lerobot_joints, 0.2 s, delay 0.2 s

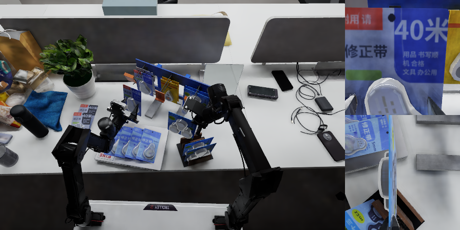R joints 17 96 98 -69 -25 -47, 351 -132 229, 19 50 -84, 93 -38 -1, 2. L joints -11 116 46 76 13 1, 498 163 142, 91 -41 5, -41 -91 0, 69. Camera -103 -48 987, 54 0 -84, 3 -100 1
{"right_j1.pos": 16.7, "right_j2.pos": 95.8, "right_j3.pos": 98.3, "right_j4.pos": -69.2, "right_j5.pos": -24.7, "right_j6.pos": -47.4, "right_grip.pos": 2, "left_j1.pos": -11.2, "left_j2.pos": 115.9, "left_j3.pos": 45.8, "left_j4.pos": 76.0, "left_j5.pos": 13.3, "left_j6.pos": 0.9, "left_grip.pos": 79}

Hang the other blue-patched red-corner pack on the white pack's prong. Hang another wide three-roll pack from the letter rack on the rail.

{"right_j1.pos": 16.8, "right_j2.pos": 95.3, "right_j3.pos": 97.6, "right_j4.pos": -68.1, "right_j5.pos": -24.0, "right_j6.pos": -45.2, "right_grip.pos": 0, "left_j1.pos": -11.4, "left_j2.pos": 117.7, "left_j3.pos": 48.2, "left_j4.pos": 77.0, "left_j5.pos": 12.7, "left_j6.pos": 0.9, "left_grip.pos": 32}
